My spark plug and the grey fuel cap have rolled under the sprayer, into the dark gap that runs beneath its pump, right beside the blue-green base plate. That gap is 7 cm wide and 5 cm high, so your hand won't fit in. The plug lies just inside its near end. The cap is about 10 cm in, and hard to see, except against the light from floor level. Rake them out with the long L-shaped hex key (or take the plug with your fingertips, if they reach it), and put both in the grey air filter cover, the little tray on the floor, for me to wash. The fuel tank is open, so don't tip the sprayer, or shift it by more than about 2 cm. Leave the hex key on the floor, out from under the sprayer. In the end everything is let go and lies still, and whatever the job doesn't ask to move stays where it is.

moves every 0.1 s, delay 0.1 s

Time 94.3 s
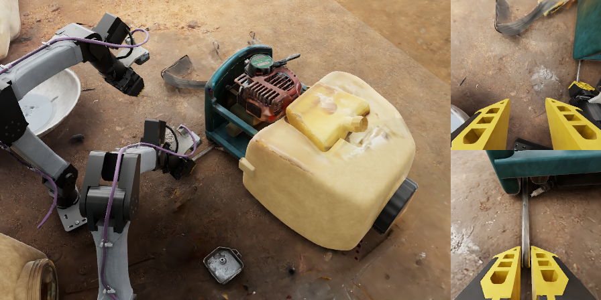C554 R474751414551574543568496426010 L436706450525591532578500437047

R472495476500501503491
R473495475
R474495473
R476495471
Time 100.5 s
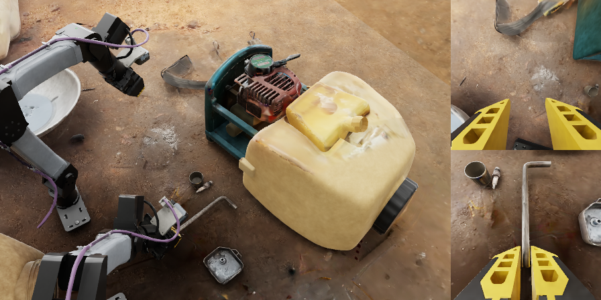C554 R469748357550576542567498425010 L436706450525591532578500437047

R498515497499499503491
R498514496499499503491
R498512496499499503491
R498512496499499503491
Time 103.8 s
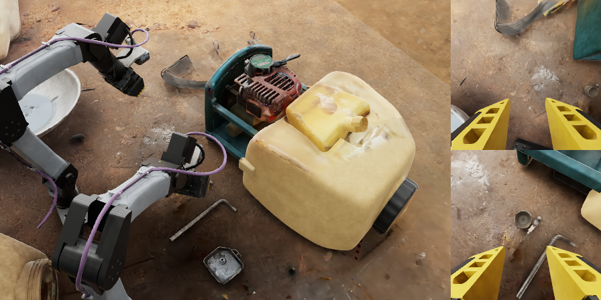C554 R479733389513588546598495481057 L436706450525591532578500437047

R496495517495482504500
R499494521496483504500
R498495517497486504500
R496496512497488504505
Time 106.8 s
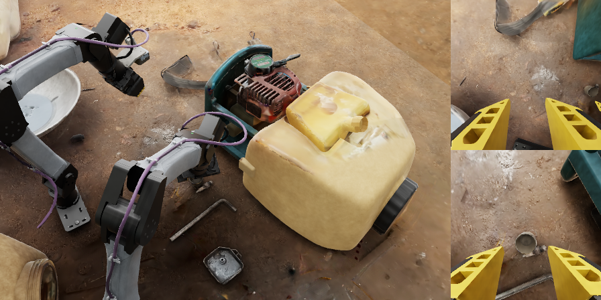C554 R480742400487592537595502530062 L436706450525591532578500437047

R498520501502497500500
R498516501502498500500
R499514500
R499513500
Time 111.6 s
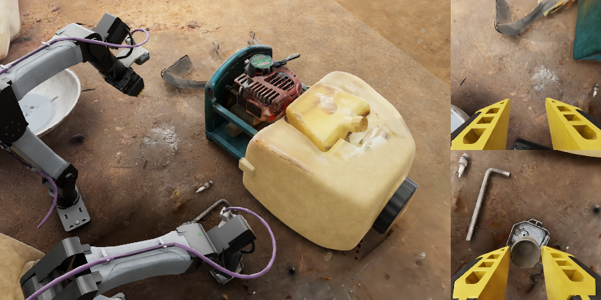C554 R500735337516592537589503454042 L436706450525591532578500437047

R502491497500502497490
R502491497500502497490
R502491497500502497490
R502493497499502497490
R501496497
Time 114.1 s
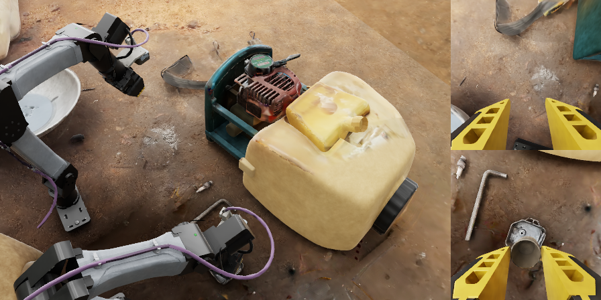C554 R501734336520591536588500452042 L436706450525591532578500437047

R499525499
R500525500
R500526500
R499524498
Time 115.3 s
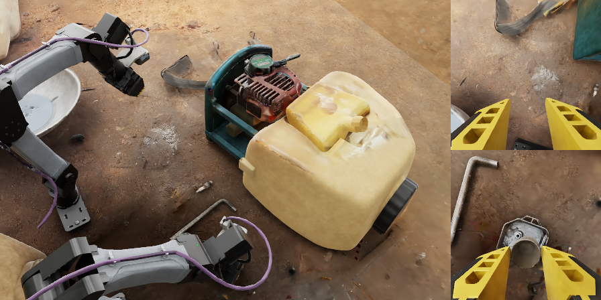C554 R501742335522591536587499450042 L436706450525591532578500437047

R496513498499497502490
R496513498500497502490
R496512498500498502490
R496512498500498502490
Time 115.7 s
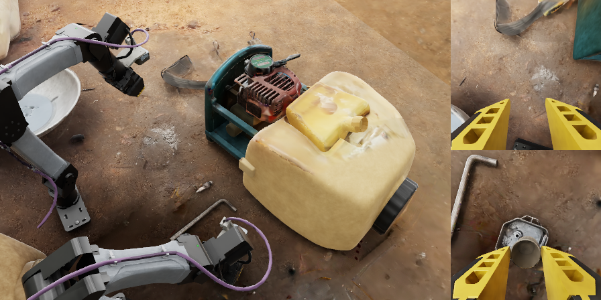C554 R501743335522591536587499450042 L436706450525591532578500437047

R495510499500498502514
R497505501501498501514
R499501501501499501511
hold
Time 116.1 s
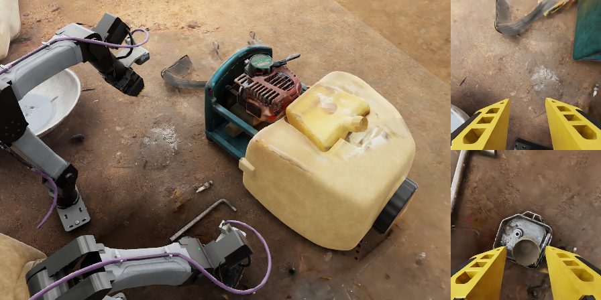C554 R501746334520591536588500452054 L436706450525591532578500437047

hold
hold
hold
hold
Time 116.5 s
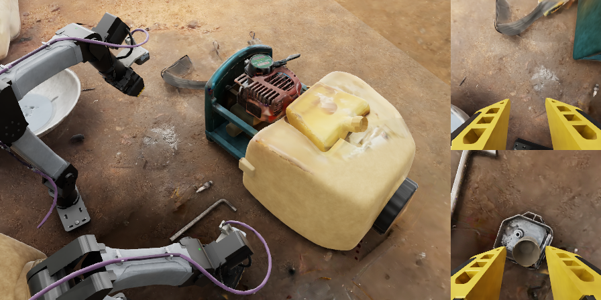C554 R500746334519591536588500452054 L436706450525591532578500437047

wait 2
R500484500
R500469500
R497456513499503500500
R494449526500505499500
R488466535498508501500
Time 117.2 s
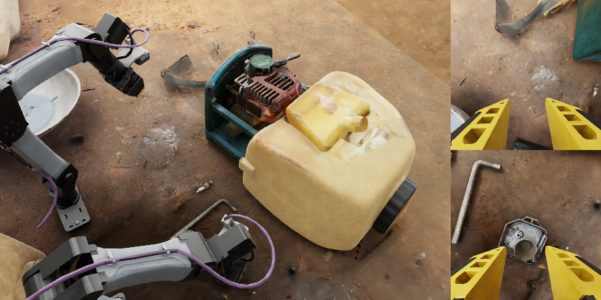C554 R501735339520590538588500453054 L436706450525591532578500437047

R486485536496512503500
R488498533495516504500
R494503522495515503500
R498500524496516501493
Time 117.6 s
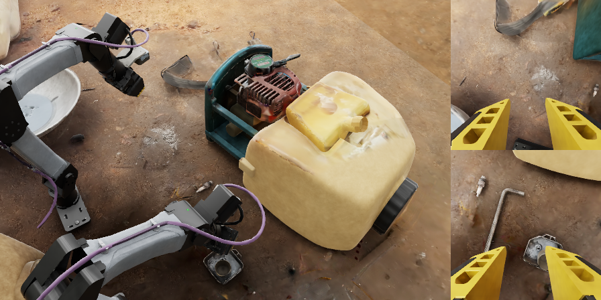C554 R496733351518592536587503450054 L436706450525591532578500437047

R500497530497516499493
R499496539497516498500
R500497529498514498500
R501497529498515497500
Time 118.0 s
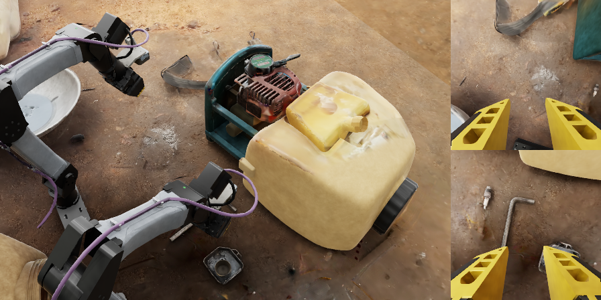C554 R493734362518593531582503443048 L436706450525591532578500437047

R501497532498515497500
R499497541498515497500
R499498529498513498500
R499498526497514498495
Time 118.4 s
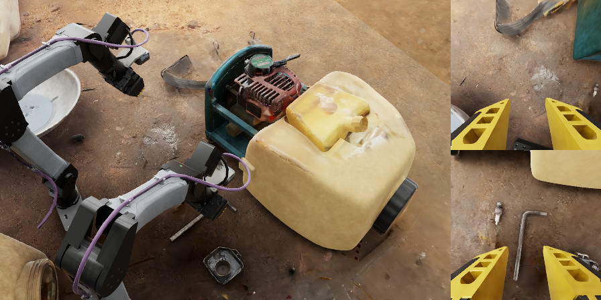C554 R491734374520593529577503436048 L436706450525591532578500437047

R498498527496514498495
R497499533496514498500
R496500527496512498500
R497501518496512498500
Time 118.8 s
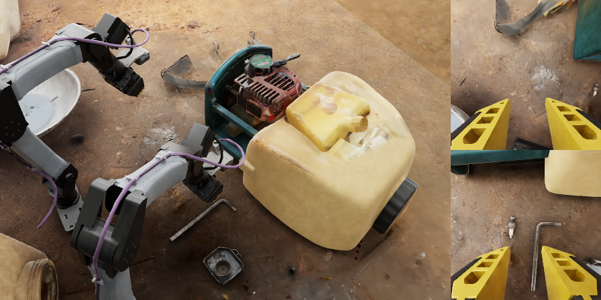C554 R489735387521594526570504429043 L436706450525591532578500437047

R499500513495511497500
R499499511496509497500
R499499509496508497500
R499500505496507497500
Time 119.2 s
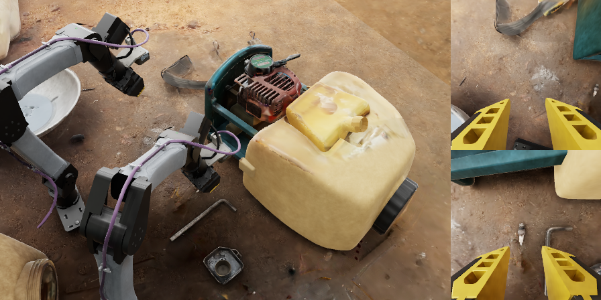C554 R488735392522594524566504425043 L436706450525591532578500437047

R500500505496506496500
R500500505496505496500
R500500505496505496500
R500499506496505496500
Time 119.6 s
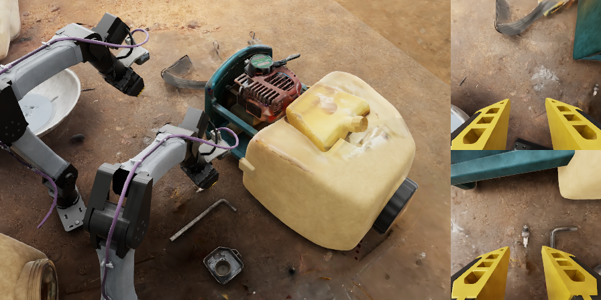C554 R487735395523595523564503423043 L436706450525591532578500437047

R500499503496505496500
R501499500496504496500
R501500497496503496500
R502500496497503496500
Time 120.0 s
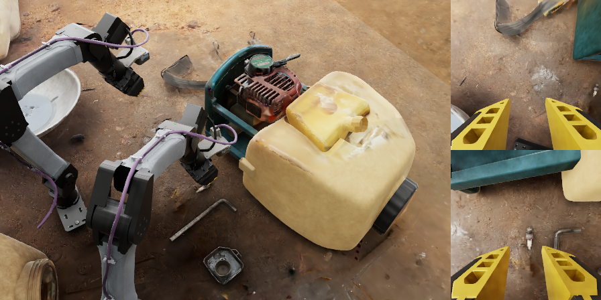C554 R487735397523595523562503422043 L436706450525591532578500437047

R502500497497503496500
R502500497497503496500
R501500497497502497500
R501500498498501498500
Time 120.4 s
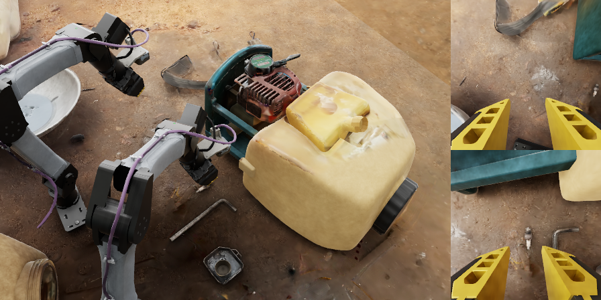C554 R487735397525594521561501421043 L436706450525591532578500437047

hold
hold
hold
hold
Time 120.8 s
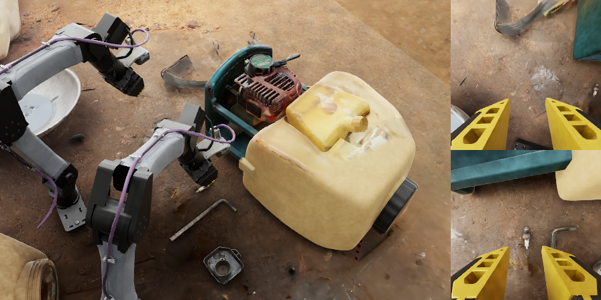C554 R488735396527594519560499420043 L436706450525591532578500437047

hold
R500513500
R500526500
R499537498
R500542498
R501535501501499500494
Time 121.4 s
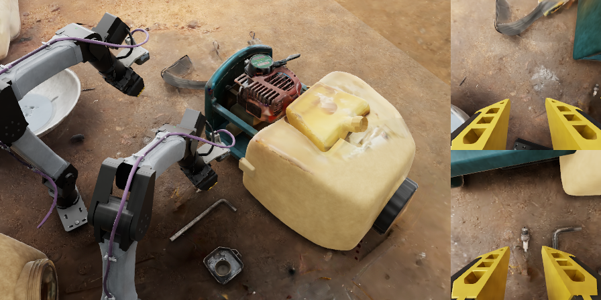C554 R487742395526595517560497420043 L436706450525591532578500437047

R502526504503499499494
R502518505504499499500
R501515503504499499500
R501513502
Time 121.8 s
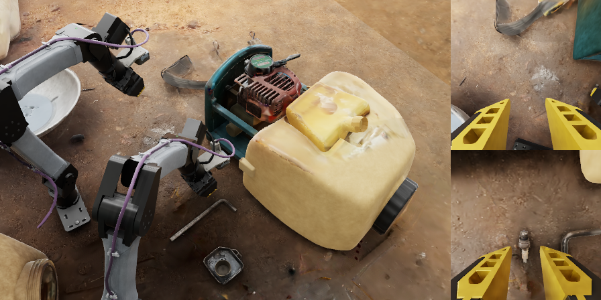C554 R487749395526595517560497420038 L436706450525591532578500437047

R501513501
R501510501
R500509499
R500507498
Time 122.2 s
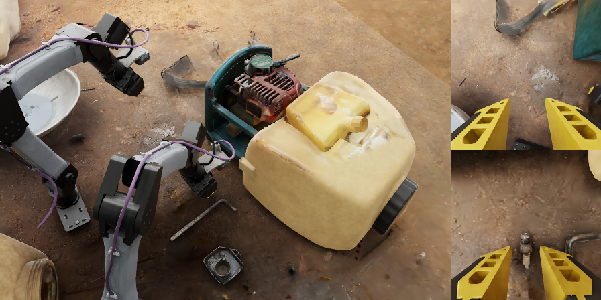C554 R488751396527595518560498420038 L436706450525591532578500437047

R500507498
R500507498
R500507498
R500505498
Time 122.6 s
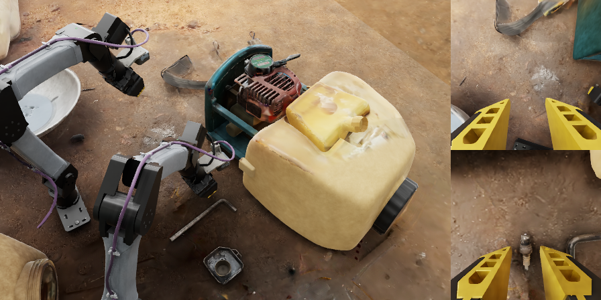C554 R487752396527595518560498420038 L436706450525591532578500437047

R500503500
R500502500500499500463
R500502499500499500463
R499502497498499501484
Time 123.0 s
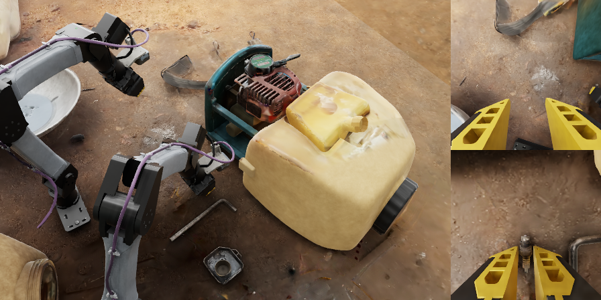C554 R488752396527594520561500420018 L436706450525591532578500437047

R499502496498499501484
R499502496498500501484
R499487496
R499471497
R501453492499503501490
R504434489500507500490
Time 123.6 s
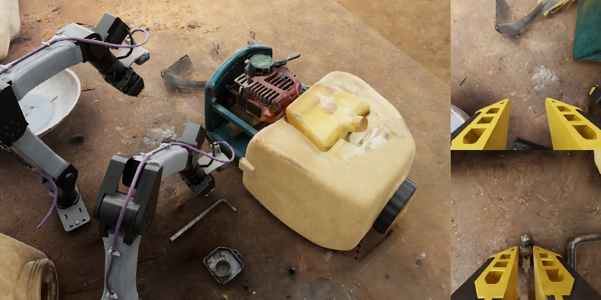C554 R487751395526595516561497421018 L436706450525591532578500437047

R508434480502515499490
R512439472504522498490
R515457462503528498490
R517471456501530499490
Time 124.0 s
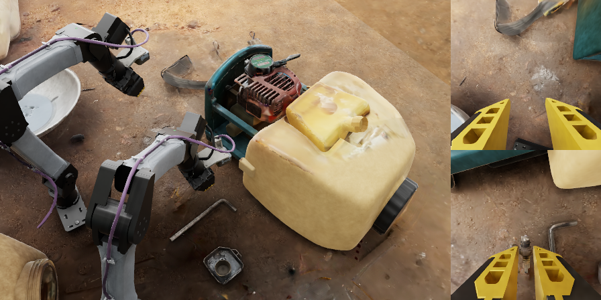C554 R489739391528595516552499415018 L436706450525591532578500437047

R515482453500531499490
R514484453500532499490
R514482455501532498490
R515480456502532497490
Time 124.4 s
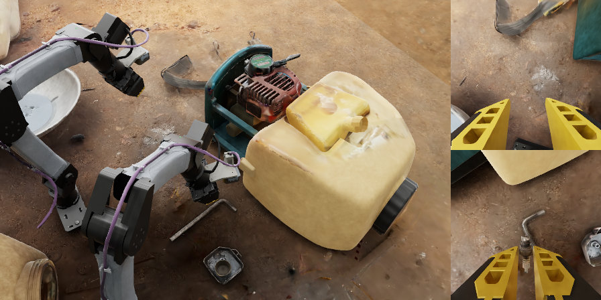C554 R493738379530595506527497404018 L436706450525591532578500437047

R515480455502532497490
R515481455501532497490
R514482455501531497490
R513483454501531497490
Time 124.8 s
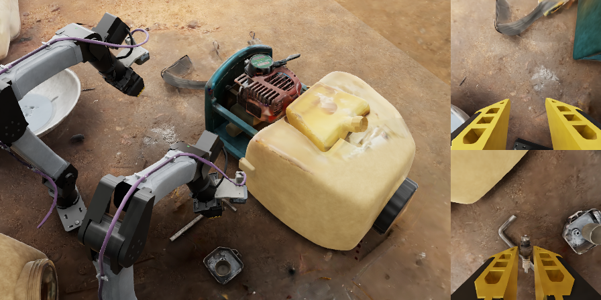C554 R498738368531595497498498400018 L436706450525591532578500437047

R512483453500531497490
R511482454500531497490
R507483466500523497490
R505484468499521497490
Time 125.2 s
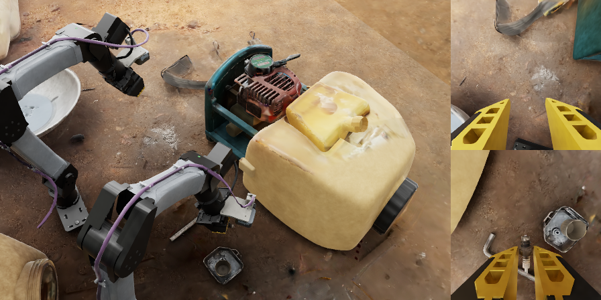C554 R503737357529595489471498404018 L436706450525591532578500437047

R504484470499519498490
R505484468499519498490
R503483472499515498490
R501483475499513498490
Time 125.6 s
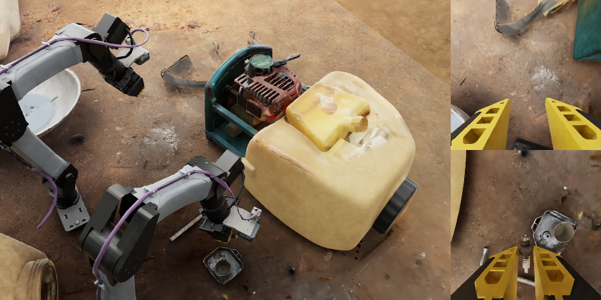C554 R505737350527595485455498411018 L436706450525591532578500437047

R500484478499511498490
R501484478498511498490
R500485478498511498490
R500484479498510498490
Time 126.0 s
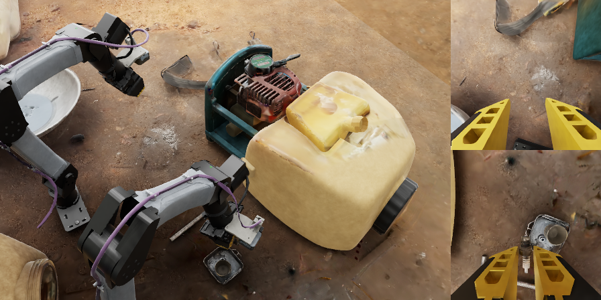C554 R506737347526595482447499415018 L436706450525591532578500437047

R500484479498510498490
R499484480498509498490
R498484483498507498490
R497484485498505498490
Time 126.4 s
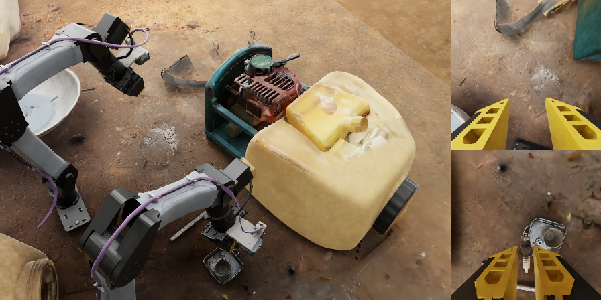C554 R507737344525595481442499418018 L436706450525591532578500437047

R497484487498504498490
R497484487498504498490
R497484487498504498490
R497484487498504498490
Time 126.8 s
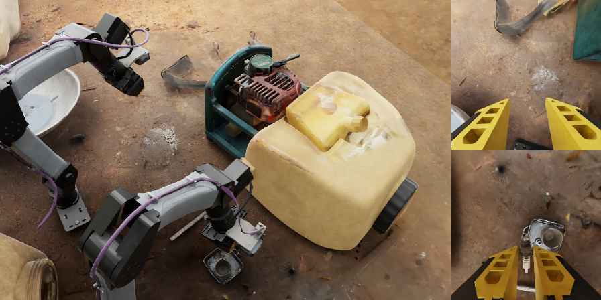C554 R507737344525595480441499419018 L436706450525591532578500437047

R497486489498503499490
R498492492
R498497496
hold
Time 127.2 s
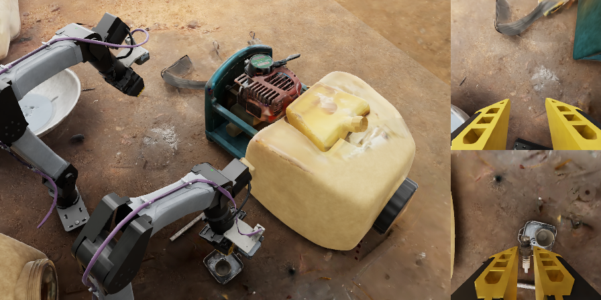C554 R506734341526594478439498421018 L436706450525591532578500437047

R501499502
R502499503
R503499503
R503499503
R503499503
R502500503
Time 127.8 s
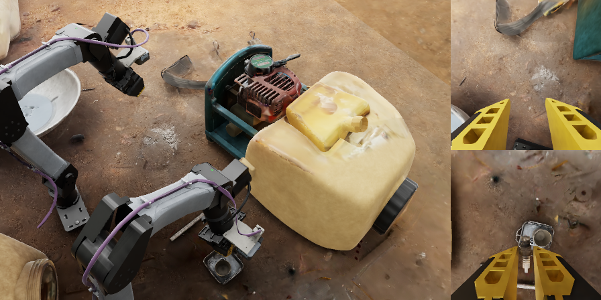C554 R506733340525594478438498421018 L436706450525591532578500437047

R501500502
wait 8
R501511500
R502519499
R501521499
R499526496
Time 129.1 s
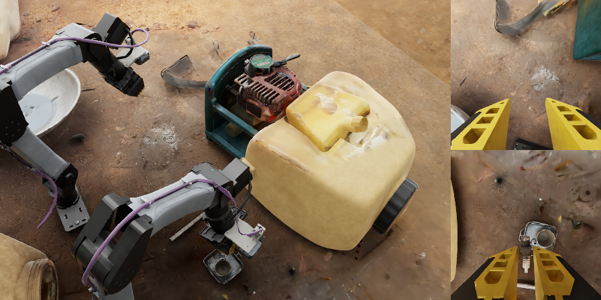C554 R507734341527594479438500421018 L436706450525591532578500437047

R498526497
R499524497
R499522497
R498520497
